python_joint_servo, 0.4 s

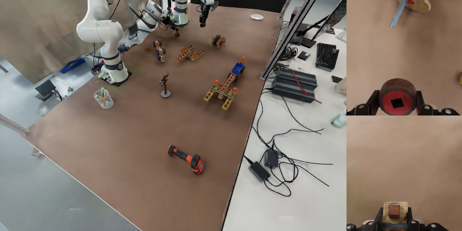R joints 125 58 -45 -97 -32 168 97, 88 254 67, 57 49 -66, 63 -77 -3, 32. L joints -9 -9 -29 -149 -5 140 -31, 346 274 152, 0 1 -100, -3 -100 -1, 52. Camera 821 -1087 765, -29 48 -83, 87 49 -2
right.servo_j([2.184, 1.009, -0.789, -1.690, -0.558, 2.927, 1.700])
right.gripper.move(0.032)
left.servo_j([-0.162, -0.157, -0.503, -2.603, -0.093, 2.447, -0.538])
left.gripper.move(0.052)

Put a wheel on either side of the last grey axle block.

right.servo_j([2.147, 1.002, -0.745, -1.661, -0.550, 2.880, 1.652])
right.gripper.move(0.000)
left.gripper.move(0.011)
